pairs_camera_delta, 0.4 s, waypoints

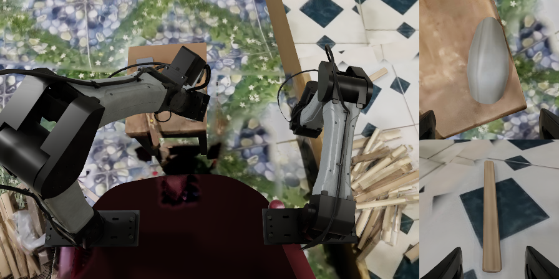R 433 -146 1010, 79 -36 50, 51 83 -21, 49. L -60 -93 789, 14 0 99, 95 29 -13, 81. Camera 912, 0 -26 -96

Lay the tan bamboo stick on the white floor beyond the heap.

done
